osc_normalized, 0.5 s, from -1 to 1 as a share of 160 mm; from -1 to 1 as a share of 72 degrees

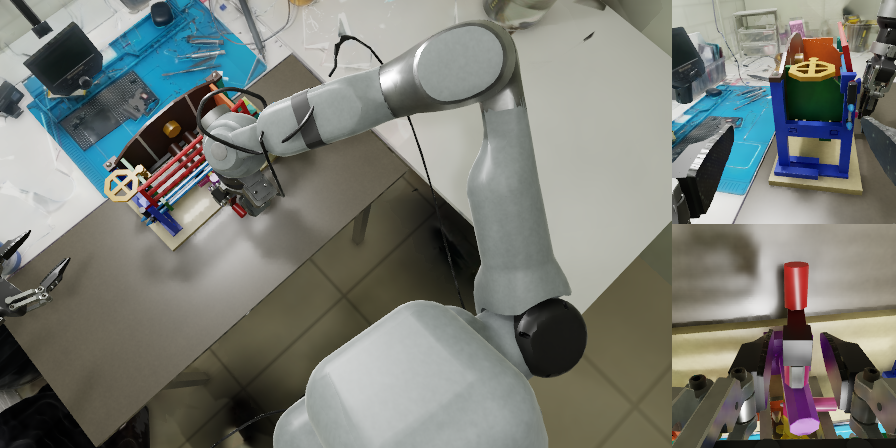R 495 29 57, 19 18 -96, -20 97 14, 34. L 524 329 212, 40 -90 -17, -91 -41 0, 80. Camera 98 34 1074, 22 -14 -96, -55 -84 0

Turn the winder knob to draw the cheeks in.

[-0.008, -0.021, 0.053, 0.007, -0.009, -0.001, 0.22, 0.000, 0.000, 0.000, 0.000, 0.000, 0.000, -0.61]
